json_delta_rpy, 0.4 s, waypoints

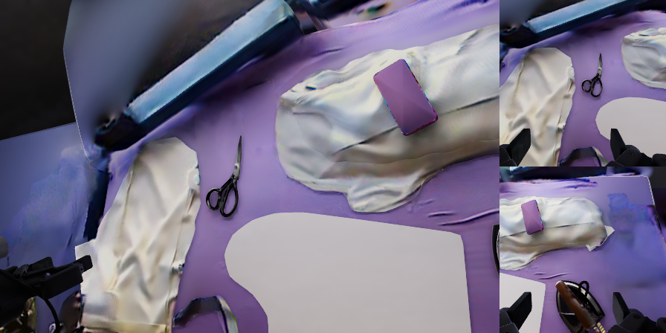R 350 -370 413, 49 0 -87, -3 -100 -1, 89. L 349 355 403, 49 1 -87, -3 -100 -3, 89. Camera 262 -246 893, 34 45 -83, 1 -88 -47

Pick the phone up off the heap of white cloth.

{"right": {"position": {"x": 38.0, "y": 26.9, "z": -31.3}}, "left": {"position": {"x": 39.7, "y": -6.5, "z": -7.5}}}
